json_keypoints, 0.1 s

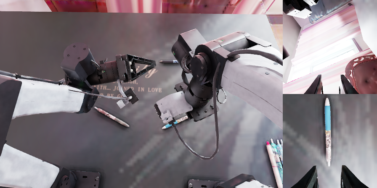R 220 -121 109, -1 0 -100, 89 46 -1, 29. L 321 -6 179, 25 -97 0, 42 11 -90, 21. Camera 59 -11 557, 41 6 -91, 7 -100 -3
{"right": {"points": [221.6, -120.9, 229.0, 198.7, -132.6, 109.3, 241.8, -110.1, 108.7]}, "left": {"points": [291.7, 110.6, 179.6, 329.9, -3.5, 160.7, 312.4, -8.0, 198.0]}}

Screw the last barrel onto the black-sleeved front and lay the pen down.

{"done": true}
